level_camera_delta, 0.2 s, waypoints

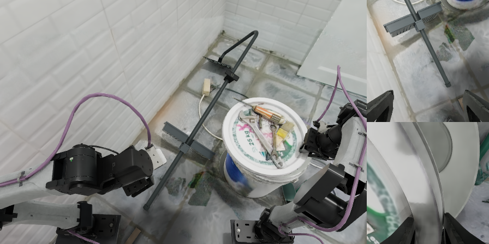R 432 683 327, -13 98 12, 88 18 -45, 25. L -104 605 234, 31 83 46, 52 25 -82, 66. Camera 1077, 1 84 55, 100 -2 0

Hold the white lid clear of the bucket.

R456507486497495503475 L500500500500500500499
